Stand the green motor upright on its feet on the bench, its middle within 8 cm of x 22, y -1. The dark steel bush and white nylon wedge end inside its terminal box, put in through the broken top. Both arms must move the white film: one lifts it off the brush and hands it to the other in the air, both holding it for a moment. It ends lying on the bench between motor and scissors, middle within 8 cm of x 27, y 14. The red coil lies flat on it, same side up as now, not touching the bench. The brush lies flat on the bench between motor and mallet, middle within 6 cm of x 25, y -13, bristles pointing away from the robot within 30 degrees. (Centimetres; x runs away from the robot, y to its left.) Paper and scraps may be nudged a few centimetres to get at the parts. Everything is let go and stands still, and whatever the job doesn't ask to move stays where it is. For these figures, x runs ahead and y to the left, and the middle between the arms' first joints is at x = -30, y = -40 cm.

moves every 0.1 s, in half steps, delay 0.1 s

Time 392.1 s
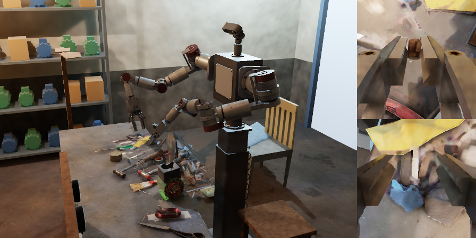C520 R438712776525591466420500440045e472652826 L456711724445579527544500590014e534630644

L498478499e491476497
L498482499e492476497
L498488499
L499494502
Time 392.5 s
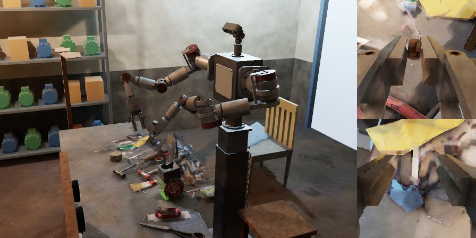C520 R438712776525591466420500440045e472652826 L456707724445579527544500590014e533626643

L500498500
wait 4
L495498492e499500496
L483490466496496501490e498498487
L469478429490490498490e498498476
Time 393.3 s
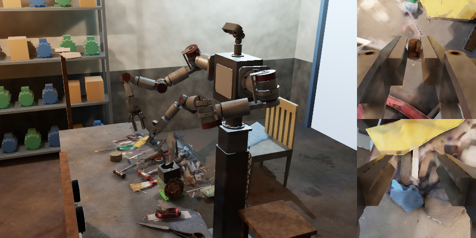C520 R438712776525591466420500440045e472652826 L456707723445579527544501590014e533626643

L461468396488488498490e499496463
L462462365484484496490e497494450
L467458335482482491490e500494442
L481456320481482487490e503494435
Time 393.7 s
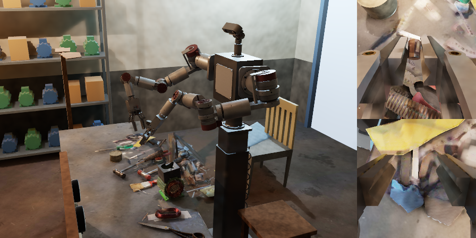C520 R438712776525591466420500440045e472652826 L449700702444582514537509593013e532625636

L500456308483482481490e507494430
L523454304485486477490e510494425
L548456307488490474490e516494423
L567458318493494472490e519496424
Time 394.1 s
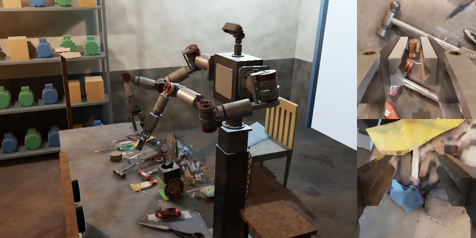C520 R438712776525591466420500440045e472652826 L450690658457590496529518594013e534623620

L582460334498496470490e522496429
L594462355500500470490e523496436
L596462378504504472490e524496441
L593466398507506475490e524498447
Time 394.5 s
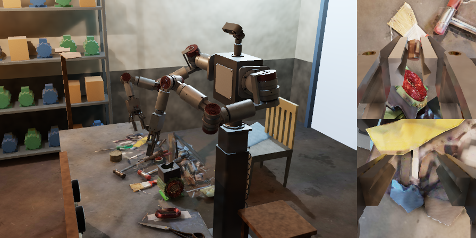C520 R438712776525591466420500440045e472652826 L468681625479597494534513593013e538623606

L585468418509508480490e524500453
L572474437509508486490e522502463
L554482456508504490490e516502474
L532490476505502493490e509500486
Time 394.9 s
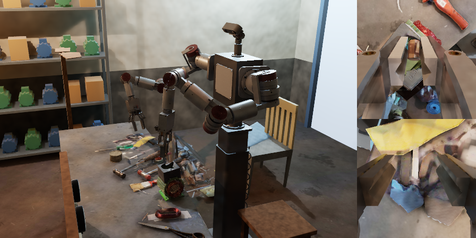C520 R438712776525591466420500440045e472652826 L484675610491600500540504591013e542622597

L512496491e504498495
hold
hold
hold
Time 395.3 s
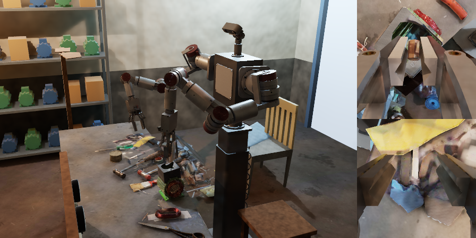C520 R438712776525591466420500440045e472652826 L488674607494600502541500591013e544622595

hold
L500508500
L500514500
L500522500
L500526500
L502526501
L502526501
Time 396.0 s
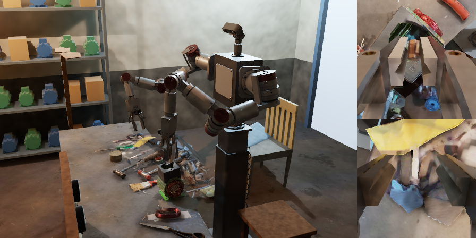C520 R438712776525591466420500440045e472652826 L488678607494600503541500591013e545625595

L501526498
L501526498
L502524501
L502524501
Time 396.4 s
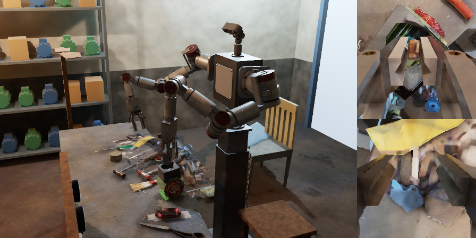C520 R438712776525591466420500440045e472652826 L488683607494600503541500591013e546628595

L500522500
L500520500
L500514500
L502512501
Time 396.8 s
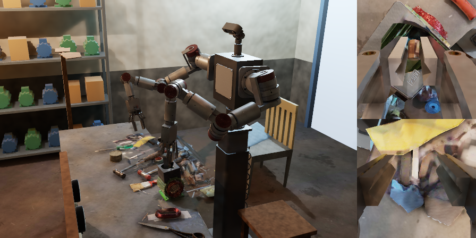C520 R438712776525591466420500440045e472652826 L488688607494600503541500591013e547630595

L500506500500500500514
L500502500500500500508
L500500500500500500505
hold
